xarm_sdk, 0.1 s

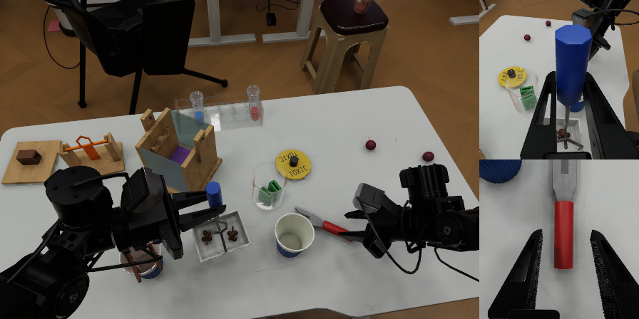R 286 -250 53, 39 53 -75, 81 -59 1, 40. L 287 15 249, 19 -98 -11, -98 -19 1, 20. Camera 74 13 688, 54 -9 -84, -16 -99 0
right.set_servo_cartesian([285.6, -249.5, 53.3, 179.5, -41.2, 54.5])
right.set_gripper_position(364)
left.set_servo_cartesian([286.6, 14.8, 248.7, 175.2, -83.7, -74.0])
left.set_gripper_position(180)

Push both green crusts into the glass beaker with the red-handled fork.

right.set_servo_cartesian([285.6, -249.5, 53.5, 179.5, -41.2, 54.5])
right.set_gripper_position(366)
left.set_servo_cartesian([280.9, 5.9, 234.0, 177.0, -83.3, -74.3])
left.set_gripper_position(0)
